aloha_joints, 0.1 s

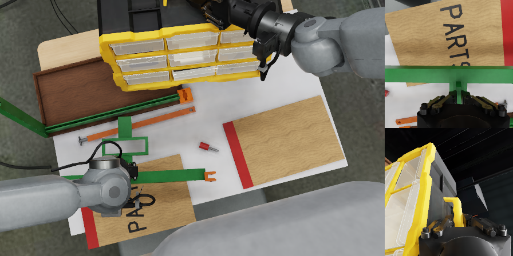R joints 54 39 -129 110 23 5 32, 570 -100 399, 71 64 -29, 43 -6 90, 21. L joints -6 -45 94 -117 63 -2 57, 292 136 102, 22 -5 -97, 20 98 0, 10. Camera 120 1 1197, 20 -5 -98, -25 -97 0
[-0.111, -0.792, 1.646, -2.040, 1.104, -0.033, 0.993, 0.11, 0.949, 0.683, -2.244, 1.923, 0.409, 0.091, 0.557, 0.23]

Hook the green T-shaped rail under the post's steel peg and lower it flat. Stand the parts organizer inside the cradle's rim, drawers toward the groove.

[-0.111, -0.792, 1.646, -2.040, 1.104, -0.033, 0.993, 0.00, 0.923, 0.763, -2.166, 1.932, 0.450, 0.054, 0.594, 0.00]
